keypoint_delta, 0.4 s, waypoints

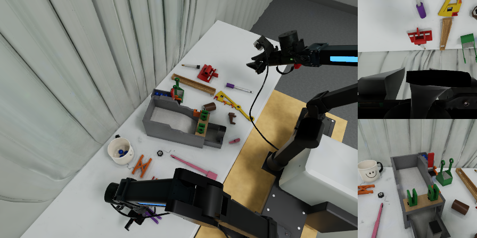R 312 669 694, -60 62 50, -63 1 -77, 46. L -129 854 112, 8 100 -6, -55 0 -83, 32. Camera 874, -1 86 52, 100 1 0

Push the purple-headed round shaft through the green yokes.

R500616542463508460497508452 L500460501497500494503500502
